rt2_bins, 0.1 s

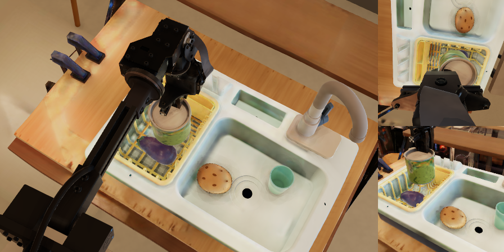R 340 16 152, 1 0 -100, -99 -11 -1, 9. Camera 52 -165 790, 36 20 -91, 48 -87 0

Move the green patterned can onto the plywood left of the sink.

0 132 141 128 129 126 130 255
